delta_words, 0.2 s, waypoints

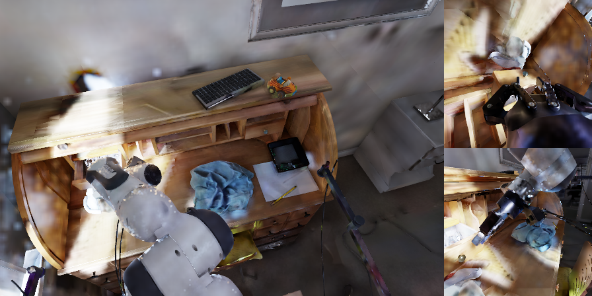R -454 926 499, -71 66 25, -64 -45 -62, 45. Camera 1334, 0 80 60, 100 -1 0

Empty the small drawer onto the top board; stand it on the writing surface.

R right 5 up 10 tipaway 8 ccw 13 tipright 2 close 1
